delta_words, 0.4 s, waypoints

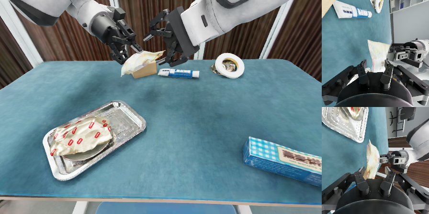R -25 160 442, -73 54 43, -46 -84 27, 66. L -87 186 452, 71 54 -45, 45 -84 -29, 57. Camera 335, -2 66 75, 100 3 0

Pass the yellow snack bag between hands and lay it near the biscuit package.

R left 18 down 16 away 17 cw 2 open 1
